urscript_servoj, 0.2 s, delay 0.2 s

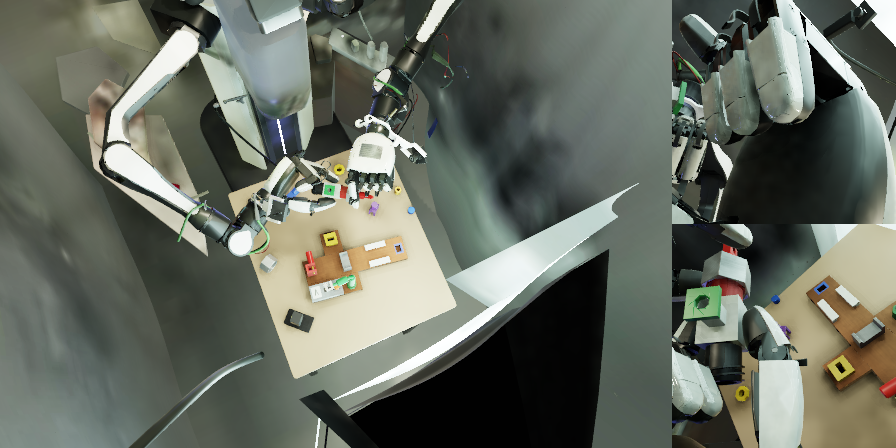R joints -28 -68 73 -79 88 -88, 354 21 210, 18 75 -64, 81 -49 -33, 30, tips 43 101 66, 46 45 72, 22 75 5, 35 74 -9, 46 75 -28. L joints 15 -36 26 140 24 -68, 387 75 223, 2 -65 -76, 73 -51 46, 51, tips 37 -113 75, 39 -36 77, 22 -73 14, 36 -74 -2, 51 -73 -16. Camera 766 -135 1452, -26 10 -96, 37 93 0
servoj([-0.4810, -1.1789, 1.2724, -1.3803, 1.5399, -1.5289]) # right
rq_move(173) # right
set_thumb([0.043, 0.101, 0.066]) # right
set_index([0.046, 0.045, 0.072]) # right
set_middle([0.022, 0.075, 0.005]) # right
set_ring([0.035, 0.074, -0.009]) # right
set_little([0.046, 0.075, -0.028]) # right
servoj([0.2548, -0.6281, 0.4477, 2.4484, 0.4211, -1.1822]) # left
rq_move(116) # left
set_thumb([0.037, -0.113, 0.075]) # left
set_index([0.039, -0.036, 0.077]) # left
set_middle([0.022, -0.073, 0.014]) # left
set_ring([0.036, -0.074, -0.002]) # left
set_little([0.051, -0.073, -0.016]) # left

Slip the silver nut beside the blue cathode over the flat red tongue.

servoj([-0.4318, -1.1712, 1.2749, -1.4740, 1.5097, -1.5283]) # right
rq_move(214) # right
servoj([0.1128, -0.6823, 0.4557, 1.8398, 0.3636, -0.5992]) # left
rq_move(97) # left
